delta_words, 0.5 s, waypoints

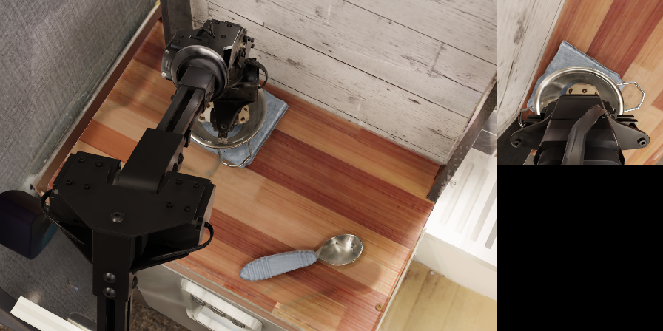R -26 831 402, 0 100 2, -1 2 -100, 22. Camera 864, 0 93 37, 100 0 0

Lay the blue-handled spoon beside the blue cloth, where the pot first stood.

R left 2 down 5 near 2 tipaway 0 open 21
